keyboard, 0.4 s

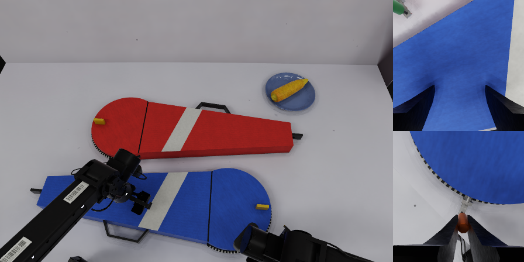R 167 812 105, -12 98 13, 69 -1 72, 12. L -195 815 260, 6 99 12, 90 0 -44, 69. Camera 880, 0 85 52, 100 0 0

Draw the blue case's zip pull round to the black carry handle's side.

R> a53 s11 x12
